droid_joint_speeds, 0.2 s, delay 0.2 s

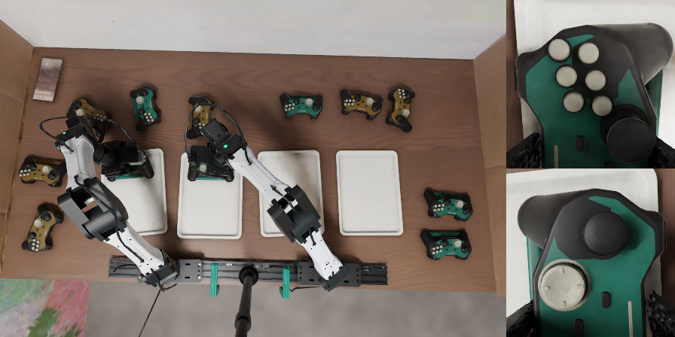R joints 43 136 111 -51 -21 -45, 341 136 51, -9 40 -91, 100 0 -9, 63. L joints 31 128 96 -70 15 115, 341 409 46, -4 -30 -95, -99 -12 8, 63. Camera 142 8 1147, 17 -1 -99, 2 -100 1

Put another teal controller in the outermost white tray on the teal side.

[0.00, 0.01, 0.02, -0.02, -0.01, -0.04, 0.16, 0.01, 0.00, -0.01, 0.01, 0.02, 0.02, 0.18]
